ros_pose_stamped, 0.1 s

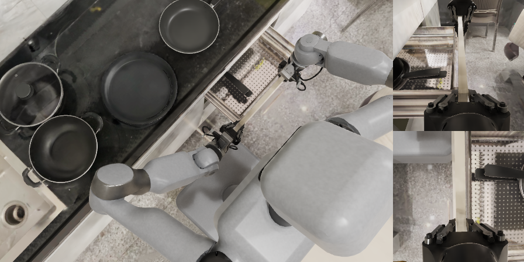R 211 -479 249, 4 0 -100, 100 0 4, 20. L 211 -222 250, 0 -80 -60, -100 0 0, 19. Camera 171 96 1491, 12 -13 -98, -74 -67 0
right_pose: {position: {x: 0.2111, y: -0.4789, z: 0.2492}, orientation: {x: 0.707, y: 0.707, z: 0.014, w: 0.015}}
right_gripper: {position: 0.0200}
left_pose: {position: {x: 0.2114, y: -0.2224, z: 0.2501}, orientation: {x: 0.632, y: -0.634, z: 0.316, w: 0.314}}
left_gripper: {position: 0.0191}

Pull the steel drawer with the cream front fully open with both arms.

right_pose: {position: {x: 0.1980, y: -0.4795, z: 0.2482}, orientation: {x: 0.707, y: 0.707, z: 0.011, w: 0.014}}
right_gripper: {position: 0.0000}
left_pose: {position: {x: 0.1981, y: -0.2220, z: 0.2501}, orientation: {x: 0.630, y: -0.636, z: 0.314, w: 0.316}}
left_gripper: {position: 0.0000}
